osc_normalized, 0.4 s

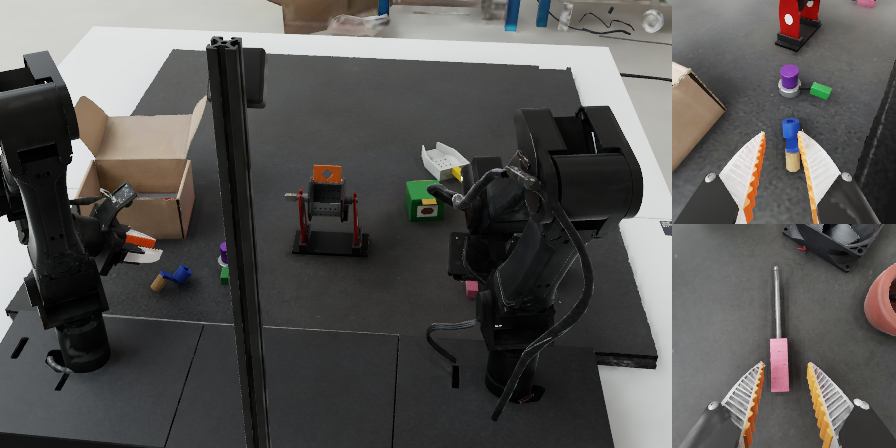R 226 -258 35, 50 -2 -87, -3 -100 0, 38. L 198 244 78, 49 -69 -53, -83 -55 -4, 28. Camera -727 -118 813, 81 7 -59, 8 -100 0

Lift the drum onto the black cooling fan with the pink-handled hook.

[-0.006, -0.008, -0.009, -0.015, 0.014, -0.011, 0.16, 0.000, 0.000, 0.000, 0.000, 0.000, 0.000, 0.37]
